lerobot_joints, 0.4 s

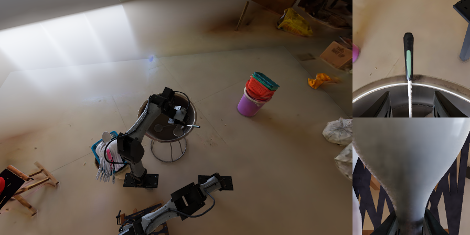R joints 120 133 99 -46 1 9, -232 188 364, -7 16 -98, 94 34 -1, 23. L joints -24 100 99 -72 49 88, 283 -36 636, -13 -77 -63, -88 37 -28, 40. Camera -133 8 1352, 52 2 -85, 3 -100 0
{"right_j1.pos": 119.5, "right_j2.pos": 132.6, "right_j3.pos": 98.5, "right_j4.pos": -45.8, "right_j5.pos": 0.7, "right_j6.pos": 9.2, "right_grip.pos": 23, "left_j1.pos": -24.0, "left_j2.pos": 99.7, "left_j3.pos": 99.1, "left_j4.pos": -71.6, "left_j5.pos": 48.7, "left_j6.pos": 88.0, "left_grip.pos": 40}

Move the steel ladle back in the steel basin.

{"right_j1.pos": 119.5, "right_j2.pos": 133.2, "right_j3.pos": 98.5, "right_j4.pos": -47.2, "right_j5.pos": 0.0, "right_j6.pos": 9.3, "right_grip.pos": 0, "left_j1.pos": -24.1, "left_j2.pos": 99.8, "left_j3.pos": 99.1, "left_j4.pos": -72.2, "left_j5.pos": 48.6, "left_j6.pos": 88.3, "left_grip.pos": 41}
